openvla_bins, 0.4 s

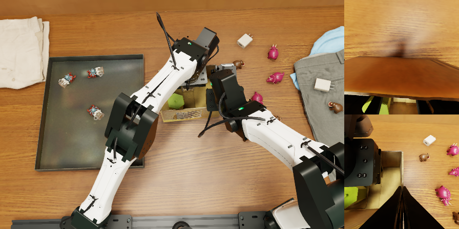R 144 -73 886, -3 -36 93, 100 -7 0, 4. L 50 -105 950, -2 16 99, 99 -10 3, 50. Camera 898, -1 -34 -94

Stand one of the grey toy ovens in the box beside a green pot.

128 128 128 128 128 128 0 128 123 107 130 133 126 131
